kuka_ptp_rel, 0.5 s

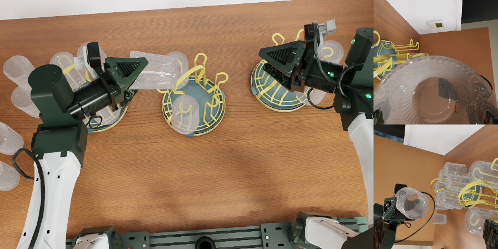R joints -9 77 64 -19 -67 44, 350 -146 332, 48 85 -21, 15 -32 -94, 84. L joints 2 71 52 3 59 -68, 345 118 329, 53 -84 -13, -6 -19 98, 76. Camera 15 32 903, 34 0 -94, -6 -100 -2

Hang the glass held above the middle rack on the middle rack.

R: PTP_REL {A1 7.37, A2 -1.69, A3 -9.58, A4 28.42, A5 6.02, A6 25.90}
R: GRIP(85.5)
L: PTP_REL {A1 -11.77, A2 5.09, A3 -3.56, A4 19.40, A5 -11.98, A6 -13.18}
L: GRIP(35.1)
